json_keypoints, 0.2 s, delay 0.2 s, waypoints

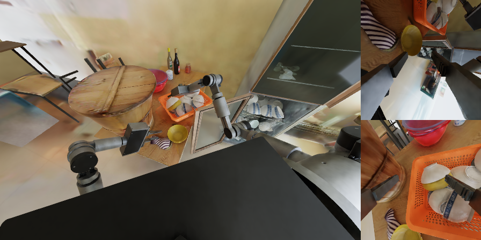R 715 -143 212, 61 40 -68, 27 -91 -30, 92. L 436 28 203, 28 -74 -61, 22 -57 79, 44. Base. Head -16 54. Camera 142 -18 698, 57 -16 -80, -29 -96 -1
{"right": {"points": [641.6, -191.7, 293.6, 700.2, -92.1, 229.0, 730.5, -194.3, 195.5]}, "left": {"points": [401.9, 116.9, 276.3, 442.8, 9.7, 228.5, 428.8, 46.5, 177.5]}, "base": [0.0, 0.0, 0.000], "head": [-0.284, 0.936]}

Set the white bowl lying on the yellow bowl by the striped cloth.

{"right": {"points": [673.1, -182.9, 284.0, 728.0, -89.6, 207.7, 769.7, -192.7, 194.0]}, "left": {"points": [402.2, 117.1, 276.4, 443.2, 9.8, 228.7, 429.1, 47.0, 177.3]}, "head": [-0.283, 0.934]}
